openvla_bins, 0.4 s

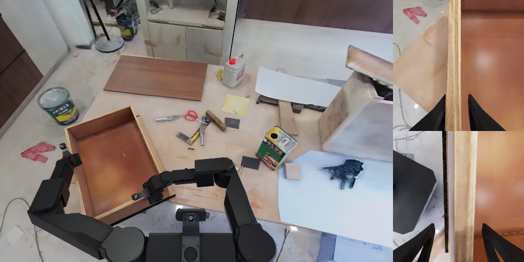R -236 333 1171, -31 53 79, -45 -81 37, 60. L -683 166 1275, -26 3 97, 90 -37 25, 25. Camera 1278, 1 -57 -82

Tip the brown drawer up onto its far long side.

128 128 128 128 128 128 153 128 128 128 128 127 128 11
